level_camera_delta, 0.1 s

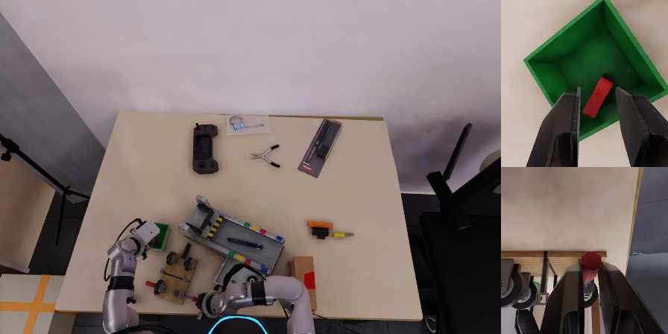R -165 1057 114, -56 81 17, -28 1 -96, 12. L -340 1034 299, 15 88 46, 69 24 -68, 27. Camera 1099, 0 88 48, 100 1 0

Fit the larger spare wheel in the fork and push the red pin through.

R500500500500500500488 L495480485497511505501
